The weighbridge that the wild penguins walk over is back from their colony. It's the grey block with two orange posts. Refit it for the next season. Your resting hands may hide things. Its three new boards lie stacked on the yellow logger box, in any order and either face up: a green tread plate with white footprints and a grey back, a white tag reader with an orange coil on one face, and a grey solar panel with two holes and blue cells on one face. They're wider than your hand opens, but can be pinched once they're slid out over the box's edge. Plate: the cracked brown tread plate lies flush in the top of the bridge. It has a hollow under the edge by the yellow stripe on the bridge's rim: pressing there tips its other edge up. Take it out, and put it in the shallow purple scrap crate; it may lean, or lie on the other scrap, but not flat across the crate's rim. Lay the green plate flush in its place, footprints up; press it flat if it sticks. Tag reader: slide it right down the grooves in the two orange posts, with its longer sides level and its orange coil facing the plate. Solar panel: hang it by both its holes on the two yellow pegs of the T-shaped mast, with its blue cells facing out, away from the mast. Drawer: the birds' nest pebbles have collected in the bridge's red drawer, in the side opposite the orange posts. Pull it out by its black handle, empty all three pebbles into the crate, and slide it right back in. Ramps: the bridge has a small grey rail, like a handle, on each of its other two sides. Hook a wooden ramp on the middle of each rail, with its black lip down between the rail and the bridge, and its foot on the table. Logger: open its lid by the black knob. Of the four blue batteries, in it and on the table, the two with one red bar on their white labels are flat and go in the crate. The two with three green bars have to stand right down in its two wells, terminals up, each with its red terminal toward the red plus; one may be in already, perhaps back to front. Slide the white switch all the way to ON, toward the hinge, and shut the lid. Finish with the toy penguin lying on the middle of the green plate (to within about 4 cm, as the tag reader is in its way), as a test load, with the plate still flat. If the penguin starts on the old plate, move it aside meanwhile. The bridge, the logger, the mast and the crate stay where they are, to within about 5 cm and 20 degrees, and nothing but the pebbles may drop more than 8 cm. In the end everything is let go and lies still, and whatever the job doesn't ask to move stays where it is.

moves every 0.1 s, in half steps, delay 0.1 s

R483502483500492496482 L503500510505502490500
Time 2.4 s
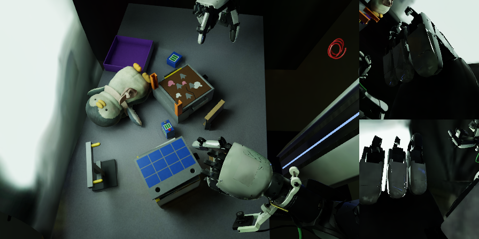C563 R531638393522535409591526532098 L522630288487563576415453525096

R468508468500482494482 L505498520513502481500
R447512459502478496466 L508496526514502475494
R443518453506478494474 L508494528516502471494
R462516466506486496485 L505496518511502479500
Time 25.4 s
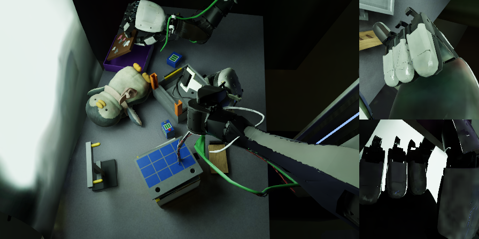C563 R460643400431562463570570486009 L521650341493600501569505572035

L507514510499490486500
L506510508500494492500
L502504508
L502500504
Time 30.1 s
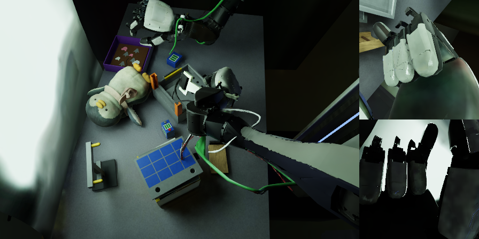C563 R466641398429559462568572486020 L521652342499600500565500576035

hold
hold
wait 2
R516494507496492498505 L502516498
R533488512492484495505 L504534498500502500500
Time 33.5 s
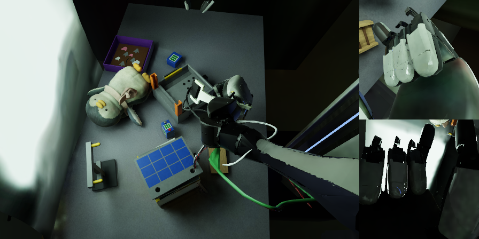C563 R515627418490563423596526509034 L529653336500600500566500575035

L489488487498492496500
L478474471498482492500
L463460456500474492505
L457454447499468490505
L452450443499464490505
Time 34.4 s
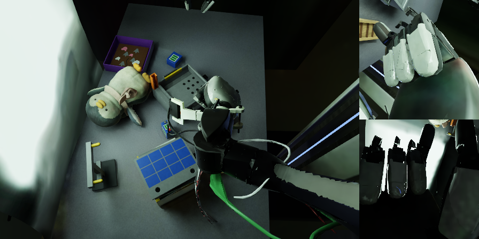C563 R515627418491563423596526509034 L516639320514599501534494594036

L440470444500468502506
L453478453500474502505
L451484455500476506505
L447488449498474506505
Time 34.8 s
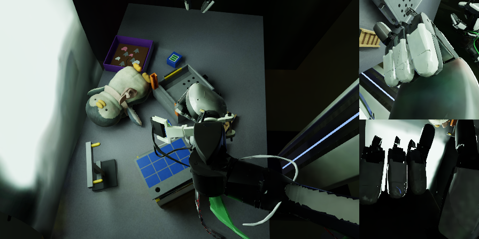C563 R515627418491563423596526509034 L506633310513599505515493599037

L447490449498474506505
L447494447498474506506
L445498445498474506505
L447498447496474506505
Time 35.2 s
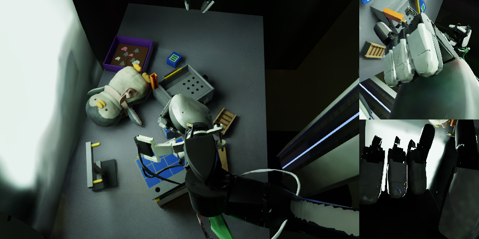C563 R515627418491563423596526509034 L497631301508600506499494600038

L449502447496474504505
L447506447496474504505
L449506449496474504505
L453510455494476504505
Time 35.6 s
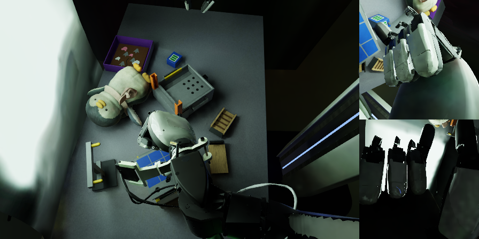C563 R515627418491563423596526509034 L486631290503600504481497598039

L458512463496480502505
L464512468496482502500
L470510474498486502500
L483508485498492500500
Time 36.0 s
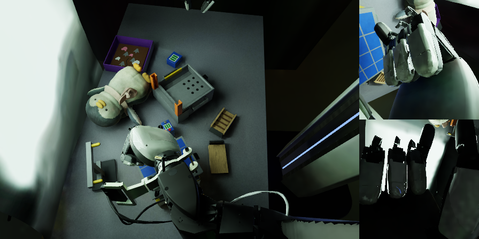C563 R515627418491563423596526509034 L479633282501600502468499595040

L485508489498492500500
L485508491498492502500
L485508489498494500500
L487508489498494500500
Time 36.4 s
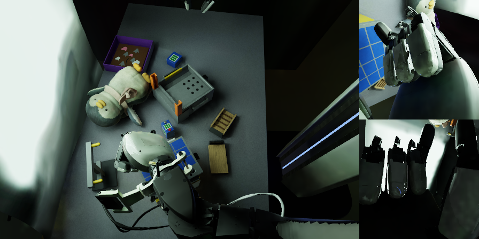C563 R515627418491563423596526509034 L476634279500600501463499593040

L487506491
L490508493500494500500
L487506491500494500500
L492506495
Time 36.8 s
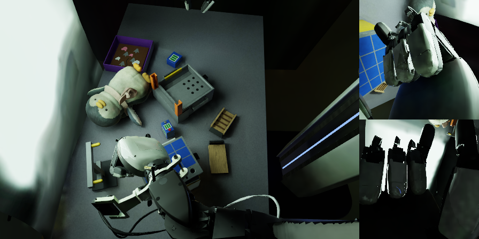C563 R515627418491563423596526509034 L474635277500600500459500591040

L496504498
L498504502
L498504502
hold
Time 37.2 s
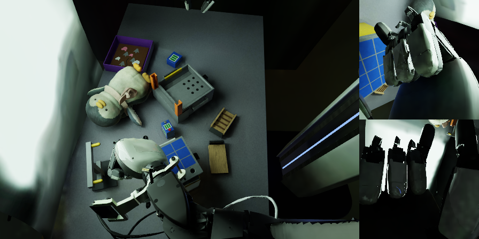C563 R515627418491563423596526509034 L473635276500600500458500591040

hold
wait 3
L500514500
L502528502
L510530507
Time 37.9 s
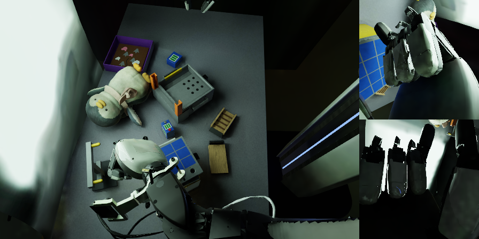C563 R515627418491563423596526509034 L473637276499600500459500591040

L515524511
L525512516
L535506518
L541502519
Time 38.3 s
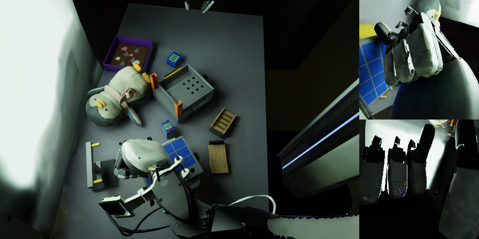C563 R515627418491563423596526509034 L475640278498600499458500591040

L543502521
L544504523
L544506523
L533506518
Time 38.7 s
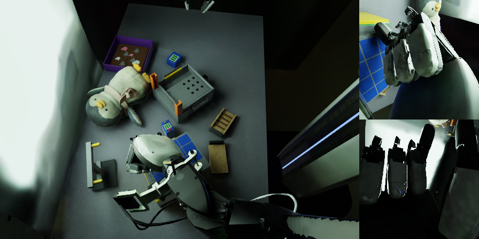C563 R515627418491563423596526509034 L481640281497600499457499590040

L525508514
L517510513
L513510511
L504496508
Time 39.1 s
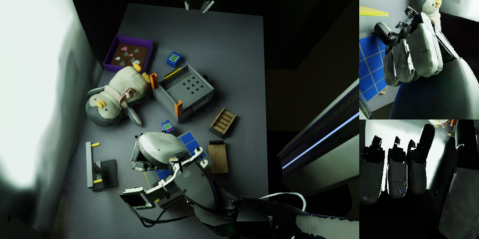C563 R515627418491563423596526509034 L483639281497600500457499590040

L498484502
L502470506495512508500
L509462509489516519500
L523470513487520523500
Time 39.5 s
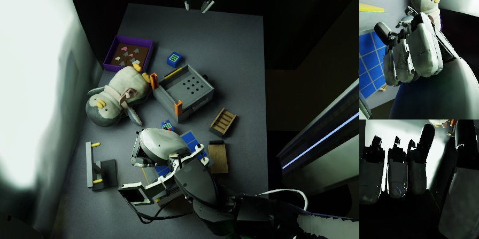C563 R515627418491563423596526509034 L484636283496600498461501592040

L527478512486524525500
L533486512487522523500
L533488512487522523500
L537490514485522521500
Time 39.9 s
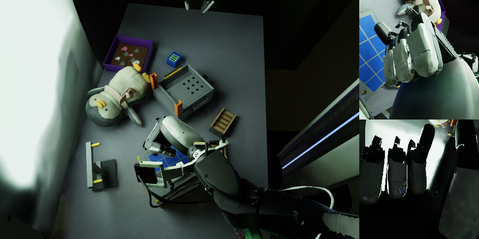C563 R515627418491563423596526509034 L488632287476596490478505597040

L535492516485522521500
L535492518485522523500
L537494518485520523500
L539494518485520521500
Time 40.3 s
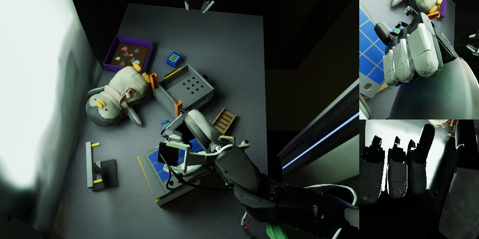C563 R515627418491563423596526509034 L494630291456589485493513599040

L539494518485522519500
L537494520483522521500
L537494520483522523500
L537496522485522521496
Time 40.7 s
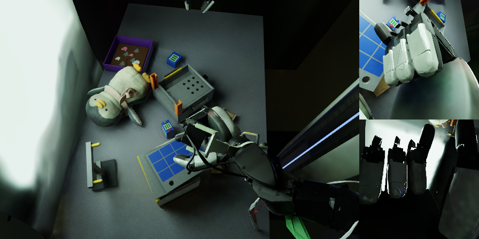C563 R515627418491563423596526509034 L500628295439577484507525597040

L539498522485520521500
L537498522483520521500
L539500522483520519500
L537500522481520521500
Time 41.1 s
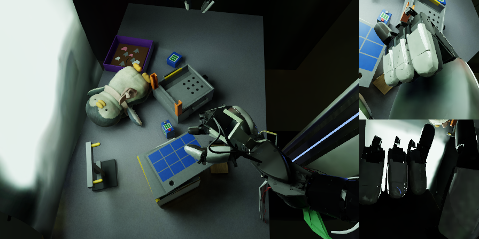C563 R515627418491563423596526509034 L507628301424564487517538591040

L537504520481520521500
L537508518479518521500
L535514516477516519500
L533520514475514516500
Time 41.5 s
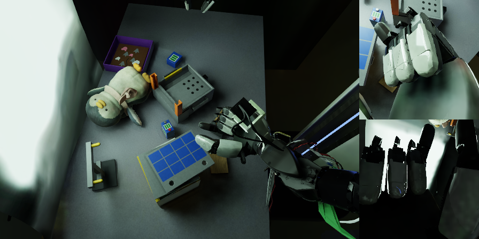C563 R515627418491563423596526509035 L514628305412547492522555581040

L531522514473514516500
L527524514471514516500
L525528510469510514500
L520526507467510514500
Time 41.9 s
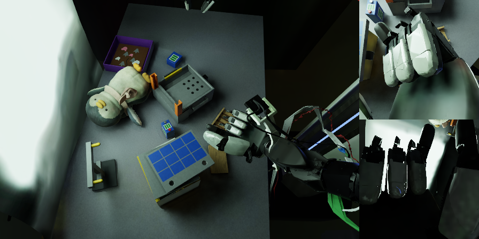C563 R515627418491563423596526509035 L519632307406534492521572566040

L518528505467508512500
L512526503465508512500
L508526503463508510500
L504526496464502504500
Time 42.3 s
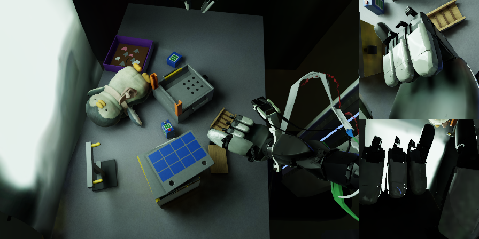C563 R515627418491563423596526509035 L522637308402520494515589543040

L499524490470496502500
L500514496480498503500
L500510502482502505500
L498508502478504505500
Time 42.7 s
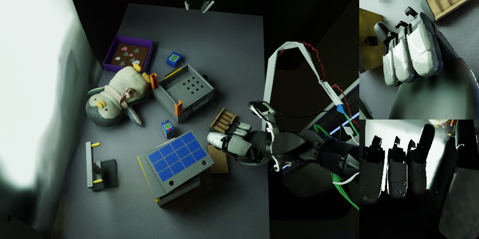C563 R515627418491563423596526509035 L521641306402516489512596525040

L498508498476504505500
L496508496478502503500
L496508498476502503500
L498504500486500503500
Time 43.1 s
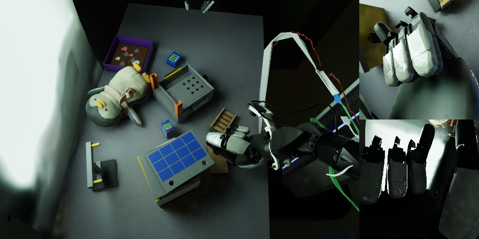C563 R515627418491563423596526509035 L520643305401510490509599508040

hold
L502500504
hold
hold
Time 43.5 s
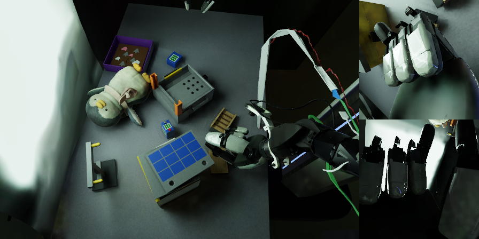C563 R515627418491563423596526509035 L520643305401509489509600504040

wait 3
L482500497500494500500
L465500492500488500500
L459500487500490500494
L463500480500496500494
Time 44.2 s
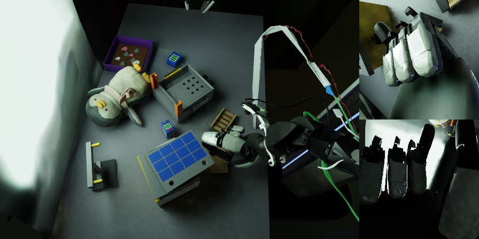C563 R515627418491563423596526509035 L517643305401509486509600505039

L469500478500496500492
L469498478500496500494
L477498481
L485496485
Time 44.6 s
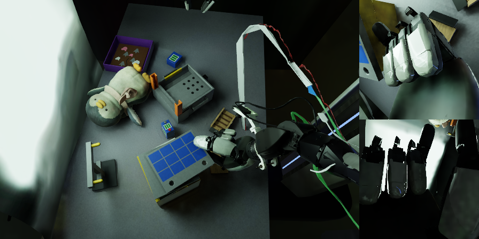C563 R515627418491563423596526509035 L512643302402510485509599505032

L493498490500498502470
L496498494500498502470
L496498494500500500484
L498498494500500500495
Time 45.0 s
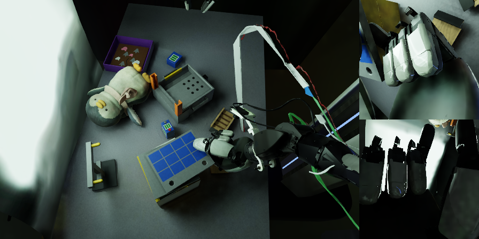C563 R515627418491563423596526509035 L511643302402509485509599505009

L496498492500498500495
L498500496500498500495
L498480496
L500458498
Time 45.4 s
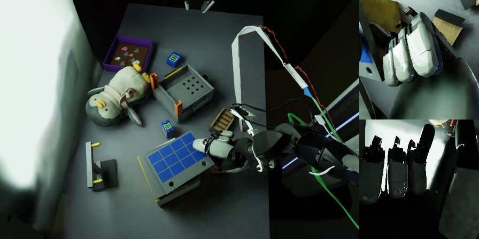C563 R515627418491563423596526509035 L510643301402510484509599505009

L498446498
L498446496
L500468496
L500486496
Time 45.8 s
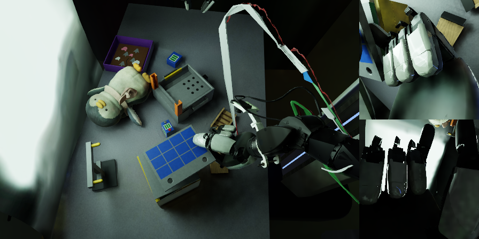C563 R515627418491563423596526509035 L510634301402510484509599506009

hold
hold
hold
hold
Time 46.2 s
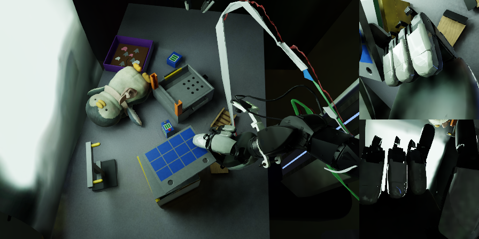C563 R515627418491563423596526509035 L510633300402510483509599505009

hold
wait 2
L494492494492506506495
L487482487485512511495
L481474479477514515495
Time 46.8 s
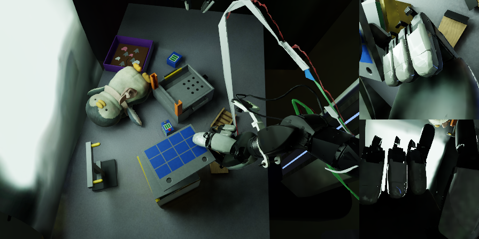C563 R515627418491563423596526509035 L509632300401507487507600502009

L476470473473514520495
L476470473471516522495
L476470473471518520495
L476474473469518520495
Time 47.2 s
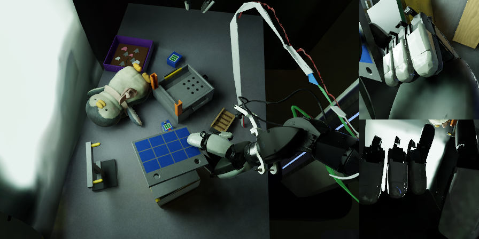C563 R515627418491563423596526509035 L506626297400493499493598484009

L472474470471516520495
L472478472471516518495
L472480472471516518495
L470484474469518520495
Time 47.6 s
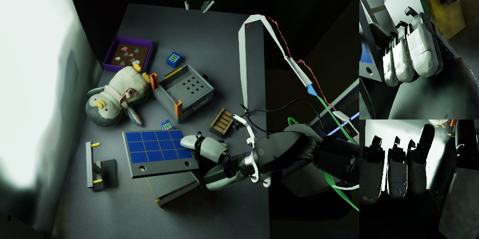C563 R515627418491563423596526509035 L501622293403481515477592467009

L468488474471520520495
L468492476471520518495
L466496476471520516495
L464498476471522516495
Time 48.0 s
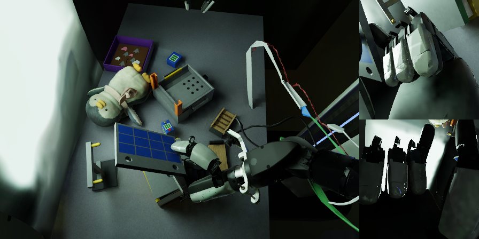C563 R515627418491563423596526509035 L495619289409474533460579454009

L465502478471522516495
L465506480471524514495
L465510482473524514495
L465512480473524514495
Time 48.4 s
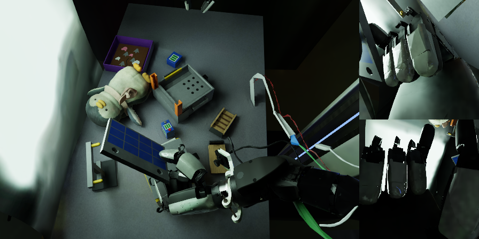C563 R515627418491563423596526509035 L489619285419473552445564447009

L465516482469524512495
L465518480469522510495
L465518480471522510495
L465522482471522510495
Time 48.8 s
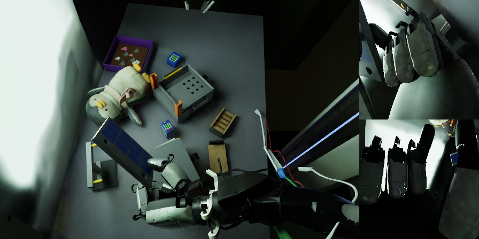C563 R515627418491563423596526509035 L482621281431479569431548446009

L465526482469522510495
L465530484466522508495
L465534484466520508495
L467538488468520508495
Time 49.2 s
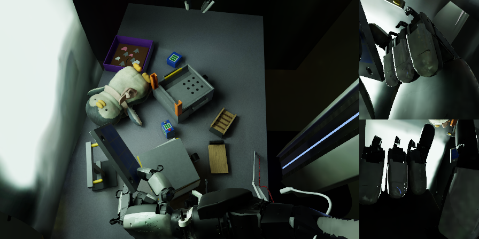C563 R515627418491563423596526509035 L476626277444492582420531448009

L471544490468522506495
L476550495466522502495
L478552497466522500495
L476554501468520500495
